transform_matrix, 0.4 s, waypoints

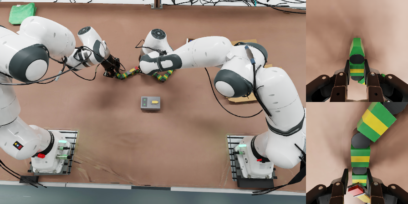R 467 86 20, 1 31 -95, -100 3 0, 34. L 426 221 21, -14 -28 -95, 89 -47 1, 25. Camera -142 -15 1094, 35 1 -94, 2 -100 -1
right matrix: -0.033 -0.999 0.011 0.467 -0.951 0.035 0.307 0.086 -0.307 0.000 -0.952 0.020; gripper: 0.034
left matrix: 0.443 0.885 -0.143 0.426 0.839 -0.465 -0.283 0.221 -0.317 0.005 -0.949 0.021; gripper: 0.025

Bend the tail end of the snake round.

right matrix: -0.028 -1.000 0.000 0.468 -0.952 0.027 0.306 0.084 -0.306 0.009 -0.952 0.021
left matrix: 0.677 0.701 -0.224 0.432 0.666 -0.713 -0.217 0.216 -0.312 -0.002 -0.950 0.021; gripper: 0.000
